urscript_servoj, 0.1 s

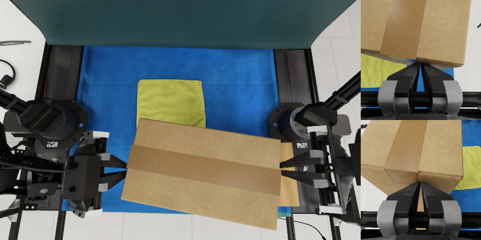R joints 60 -32 19 -47 74 64, -163 -207 393, -1 81 -59, 100 -2 -5, 0. L joints -39 -16 7 30 65 -43, -168 111 367, 2 -71 -70, -100 0 -3, 0. Camera -157 4 806, 23 -1 -97, 1 -100 2
servoj([1.0548, -0.5602, 0.3378, -0.8116, 1.2912, 1.1196]) # right
rq_move(255) # right
servoj([-0.6770, -0.2785, 0.1200, 0.5276, 1.1268, -0.7460]) # left
rq_move(255) # left

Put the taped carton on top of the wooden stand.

servoj([1.2323, -0.5950, 0.3879, -0.8906, 1.4415, 1.2186]) # right
servoj([-0.5766, -0.1890, 0.0185, 0.5062, 1.0292, -0.6887]) # left
